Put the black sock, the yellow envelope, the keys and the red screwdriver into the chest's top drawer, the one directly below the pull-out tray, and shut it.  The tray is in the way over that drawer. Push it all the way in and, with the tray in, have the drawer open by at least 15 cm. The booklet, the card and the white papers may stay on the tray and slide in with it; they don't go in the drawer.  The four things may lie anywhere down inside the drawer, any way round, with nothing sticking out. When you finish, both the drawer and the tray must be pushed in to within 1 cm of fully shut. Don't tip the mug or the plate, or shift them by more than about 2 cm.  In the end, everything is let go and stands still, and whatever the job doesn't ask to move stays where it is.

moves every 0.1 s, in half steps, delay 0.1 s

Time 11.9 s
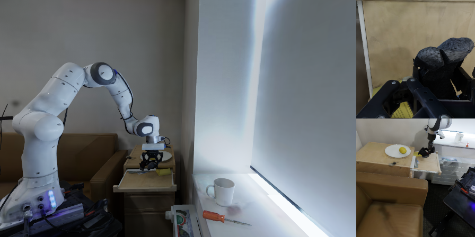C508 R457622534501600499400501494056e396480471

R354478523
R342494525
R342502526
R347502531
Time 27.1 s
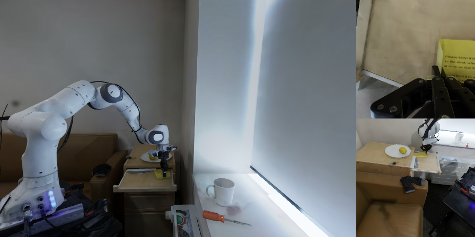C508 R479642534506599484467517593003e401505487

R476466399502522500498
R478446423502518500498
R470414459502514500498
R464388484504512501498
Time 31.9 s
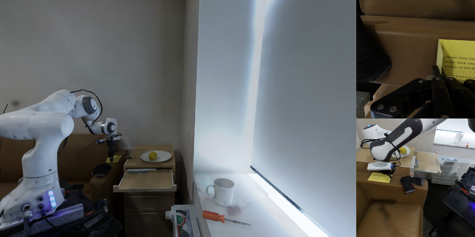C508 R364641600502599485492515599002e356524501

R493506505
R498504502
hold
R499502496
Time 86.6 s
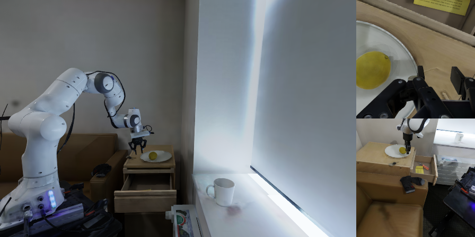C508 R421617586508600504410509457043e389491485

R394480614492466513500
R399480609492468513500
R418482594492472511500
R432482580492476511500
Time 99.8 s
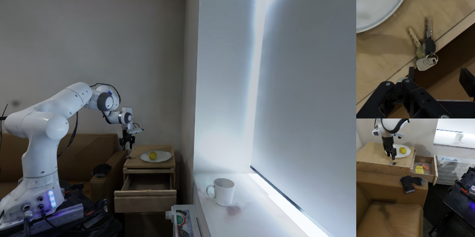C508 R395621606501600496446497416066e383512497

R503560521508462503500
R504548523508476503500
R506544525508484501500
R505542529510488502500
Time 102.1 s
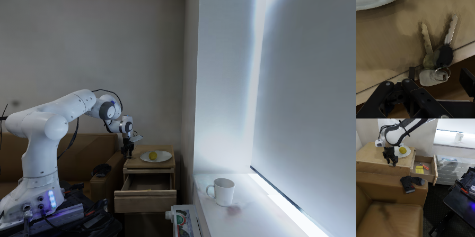C508 R396636608500600499461499408066e385523499

R499498504
hold
hold
hold
R500500502500500500460
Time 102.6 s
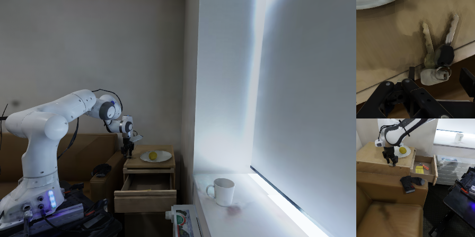C508 R396635608500600500461500408066e385523499

R502500502500500500460
R502500502500500500460
R502500500500500500460
R500500500500500500460
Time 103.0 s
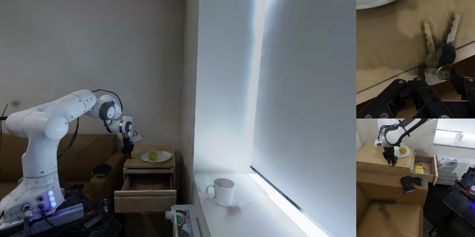C508 R396635609500600500461500408040e385523499

R500500500500500500463
R500500500500500500463
R500500500500500500463
R500486500
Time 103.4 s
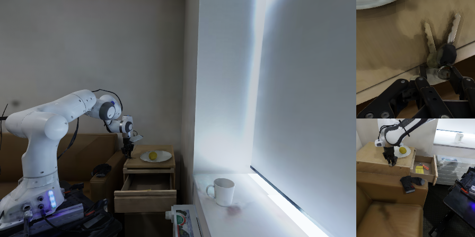C508 R396635609500600500461500408038e385523499

R500472500
R503442496500502500490
R504414490498504500490
R516410462498524500490
R524418429494542499490
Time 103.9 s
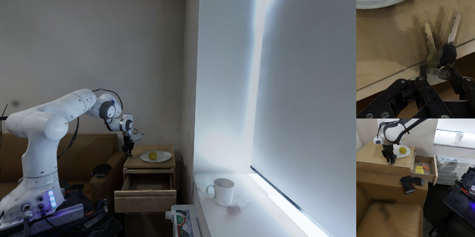C508 R397628612500600503460503409038e385519498

R540448383492570501490
R551472352494590501490
R561490330494604501490
R565496316494610501490
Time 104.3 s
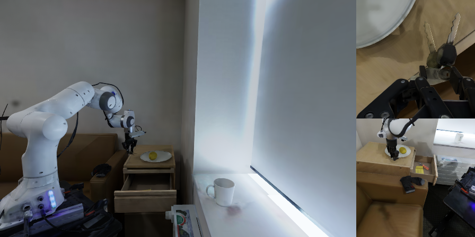C508 R403624603500600502434502425038e388508494

R564492312496614501490
R561486314496616501490
R559484313496616499490
R559482317498616500490
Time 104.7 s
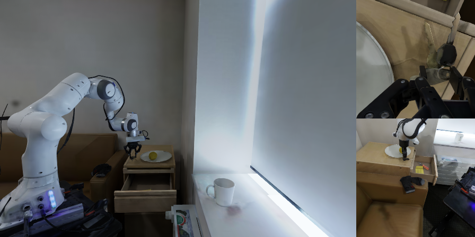C508 R416627579500600500403500475038e390494486

R558482319498616500490
R556482323500616500490
R552492330500612500490
R549500340500608500490
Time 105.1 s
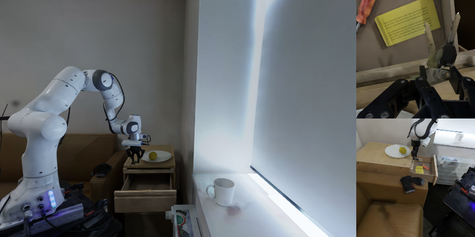C508 R426629558501600500404501529038e390486481

R533534372500588500490
R521562400500568500490
R504596438500544502490
R500620465500528502490
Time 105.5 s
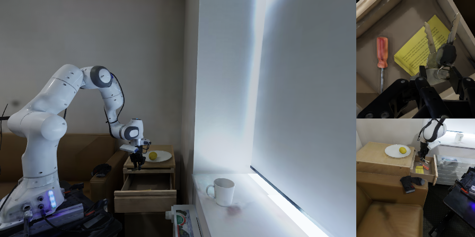C508 R431636544500600500419501559038e391486480

R501640482500518500490
R503648494500514500490
R506644503500514500490
R509636508500512500490
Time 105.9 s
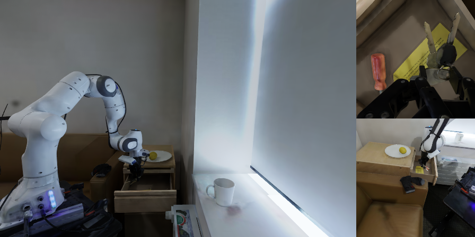C508 R430657541500600499421501562038e394498486

R511610508502512500490
R513586508502512500490
R513564504502512500490
R513550504502512500490
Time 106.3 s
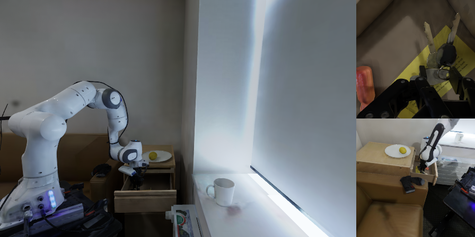C508 R430671542500600499422501562038e397511491

R512540502502510500490
R510534500502510500490
R511522498500510500490
R509510495500510500490
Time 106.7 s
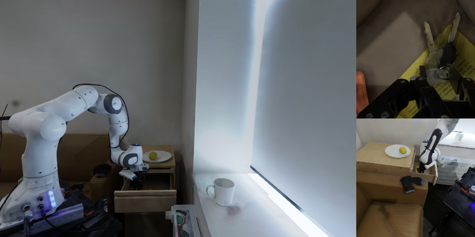C508 R430678543500600499422501562038e398517493

R509502495500510500490
R509496495500510500490
R507494493500510500490
R508496491500510500490
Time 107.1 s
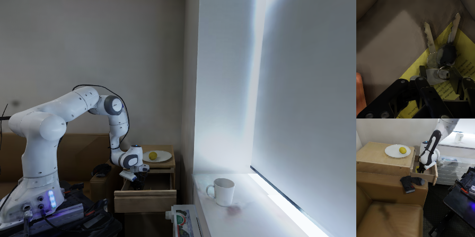C508 R430679543500600499422501562038e398518493

R508496491500510500490
R508496491500510500490
R508496491500510500490
R508496491500510500490
R506496491500508500490
R503496492500506500490
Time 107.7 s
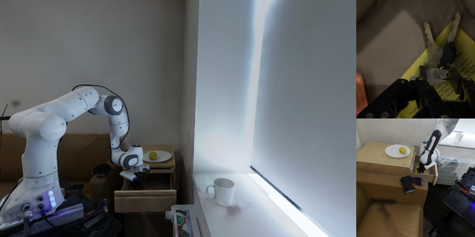C508 R431679543500600500423500564038e398518493

R501496492
R499496494
R499496494
R499496494
R499496494
R499496494
R497496493
R497496495
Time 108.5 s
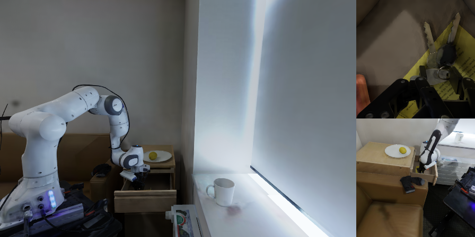C508 R431679542500600500425500566038e399518493

R498496498
R498494498
R498494498
R498494498498500500516
R498496498498500500516
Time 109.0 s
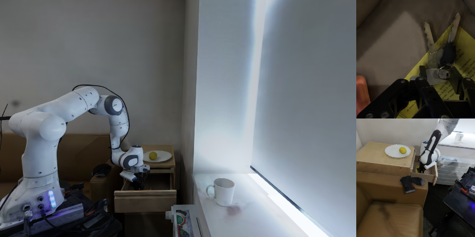C508 R431679542500600500425500566038e399518493

R498482498498500500516
R498470498498500500510
R498432498
R498396498
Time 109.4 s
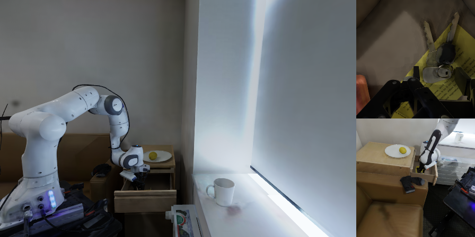C508 R432678543500600500425500566054e399517492

R497356493
R494328487
R487314480493498503500
R484308475493498503500
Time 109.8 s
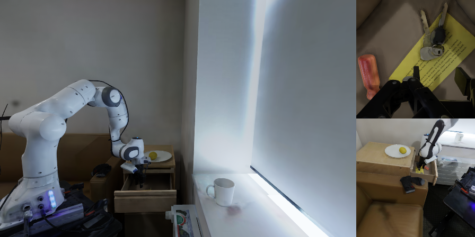C508 R434659546502600503425499566054e396502488

R474310471491498503500
R468314470491496503500
R441330476491490503500
R416344482491484503500
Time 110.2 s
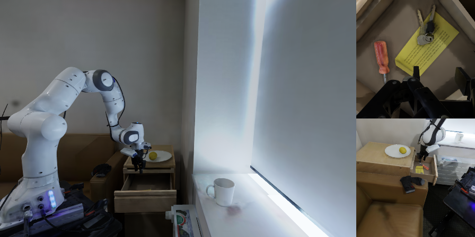C508 R432633546501600503424499565054e389484479

R378378490492474501500
R349406495492468501500
R332434499492462499500
R325450503492460499500
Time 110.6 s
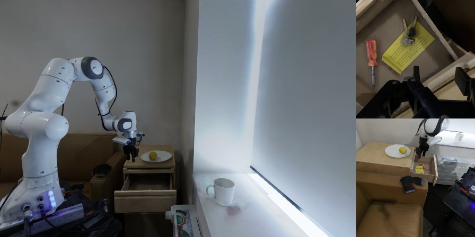C508 R413618549500600502416499554054e380473471

R327456506494460499500
R331456506494460499500
R345456507494462499500
R357456507494464497500
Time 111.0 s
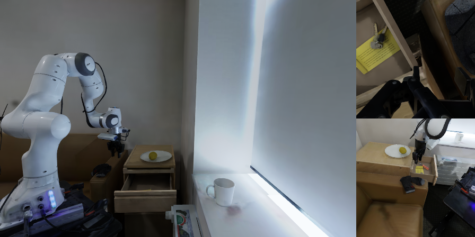C508 R385614553499600502407498536054e371469468

R384460503494470497500
R405466500492474497500
R438472498492480497500
R462478498492486497500
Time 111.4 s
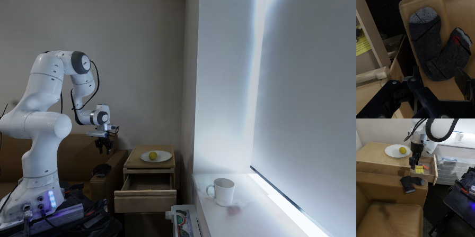C508 R369610555499600502403498524054e366467467

R484482497495492495500
R498484498495494495500
R503486496495496495500
R503486496494498497500
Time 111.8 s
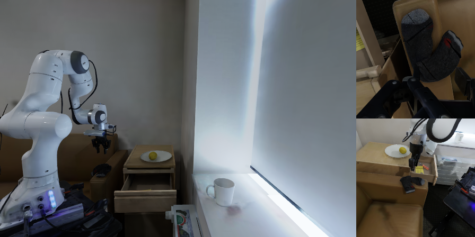C508 R365609555499600502402499520054e365467466

R503486496494498497500
R503486496494498497500
R503486496494498497500
R503486496494498497500
R503486496494498497500
R503486496494498497500
R502490498
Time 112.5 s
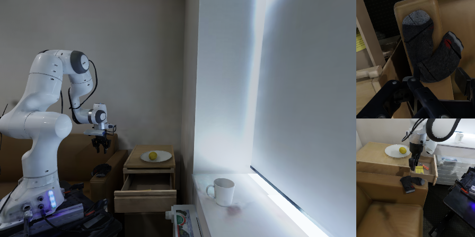C508 R365608555500600500402500520054e365467466

R500496498
hold
hold
hold
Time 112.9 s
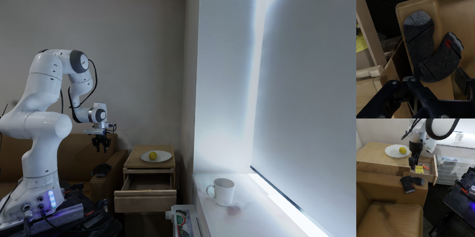C508 R365607555500600499402500519054e365466465

R503514496500498498536
R505526493500498500536
R511560486500494500533
R516594478500492500523
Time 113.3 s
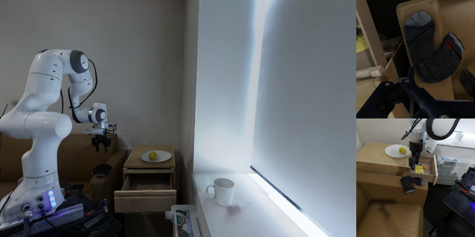C508 R366608554500600498402501519076e365467467

R522622477502488500513
R528636476504486501500
R527626482504486501500
R524608490506488501500
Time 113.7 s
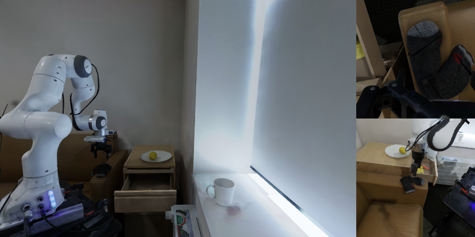C508 R368624549501600497401501515090e366472473

R517586497506490501500
R512568504506492501500
R511560508506492501500
R510556514506494501500
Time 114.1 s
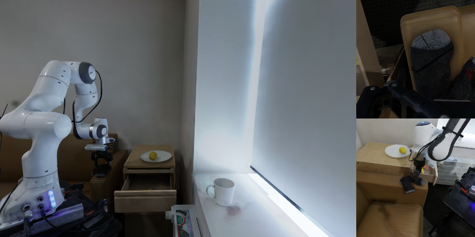C508 R369634547500600497401501513090e367478479

R510558514506494499500
R512560516506494499500
R510558514506494499500
R510554514506496499500
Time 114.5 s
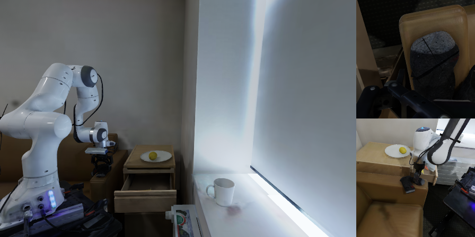C508 R369640547500600497401501513090e368482483

R508540513506496499500
R508528513506496499500
R508520515506496499500
R508514513506496499500
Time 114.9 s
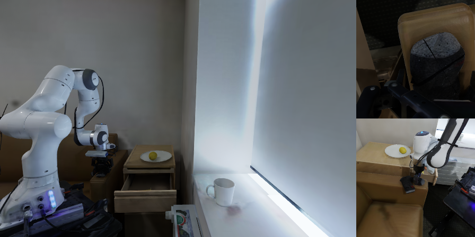C508 R369644547500600497401501513090e368485485

R508514513506496499500
R506514511506496499500
R507516509506496499500
R507516509506496499500
R507516509506496499500
R507516509504496499500
R507516509504496499500
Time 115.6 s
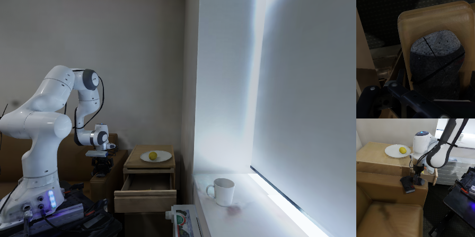C508 R369644548500600498401501513090e368485485

R507514507504496501500
R505512507504496501500
R505510507504496501500
R505508507
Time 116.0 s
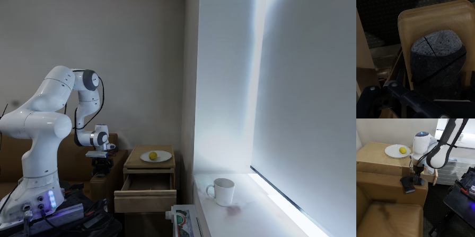C508 R369644548500600498401501512090e368485486

R505508507
R505508507
R505508507
R505508507
R505508505
R506508503
R504506503
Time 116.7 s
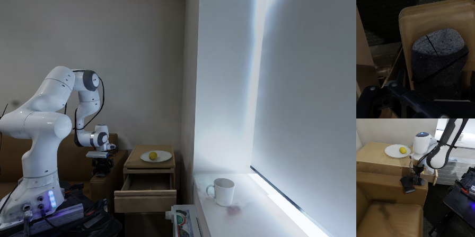C508 R370645548500600499401501511090e368486486

hold
hold
hold
hold
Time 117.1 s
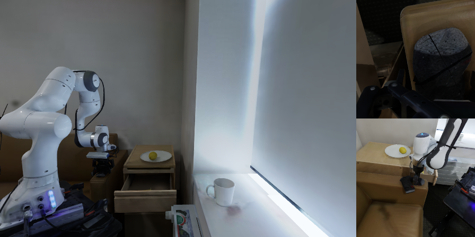C508 R370646549500600499401501510090e368487486

R498498500500500500460
R498498500500500500460
R498498498500500500460
R498498498500500500460
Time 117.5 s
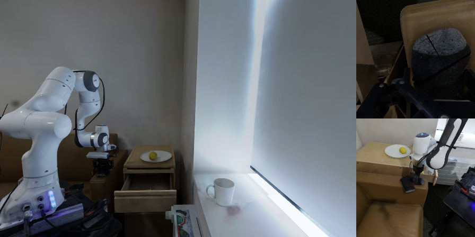C508 R370646549500600499401501510066e368487486

R498498498500500500460
R499502496500500500460
R501504492498502500460
R501502492498502500460
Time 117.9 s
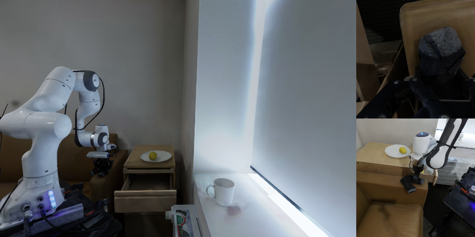C508 R370645550500600500401500510051e368486486

R499504492498502500460
R499504492
R499488492
R499474492
R499448492
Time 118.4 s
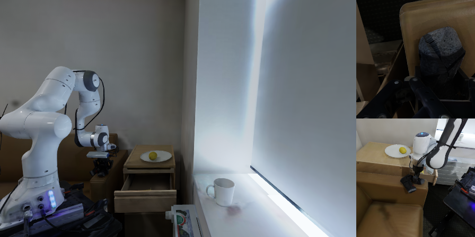C508 R370645550500600500401500510051e368486486

R499424492
R500418488
R499422480
R498442475
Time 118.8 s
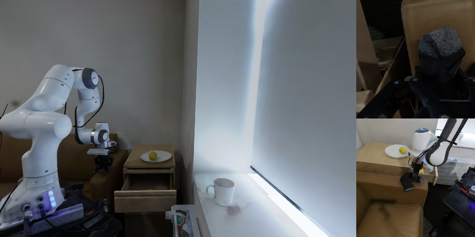C508 R370638552501600502401501511050e368483483

R497460471
R497474471
R496482473494500501490
R496482475
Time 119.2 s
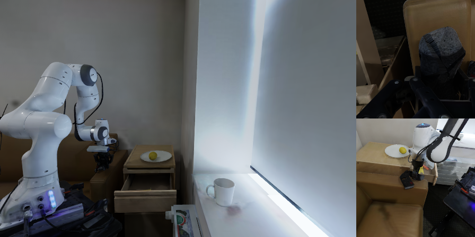C508 R370635551501600502401501511050e368480481

R495482479
R497480479
R497480481
R497480481
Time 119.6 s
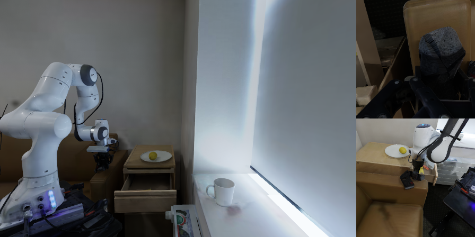C508 R370635551501600502401501510050e368480481

R497480481
R497480481
R497480481
R497482483
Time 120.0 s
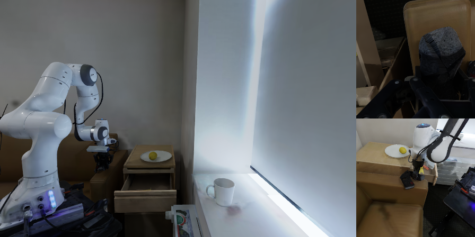C508 R371635550501600501401501511050e368479480

R496486485
R496492489
R495496493
R497500495
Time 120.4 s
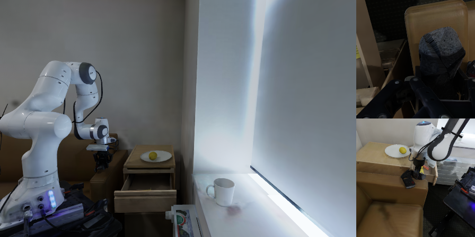C508 R371633549501600500401501511050e368478479

R496500497
R496500497
R496500499
R496500499
R496500499
R496500499
R496500499
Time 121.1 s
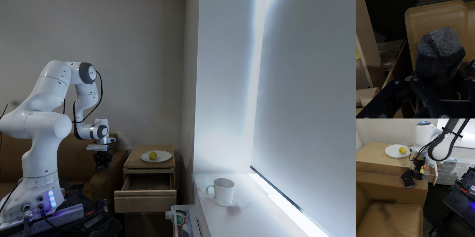C508 R371633549501600500401501511049e368478479

hold
hold
hold
hold
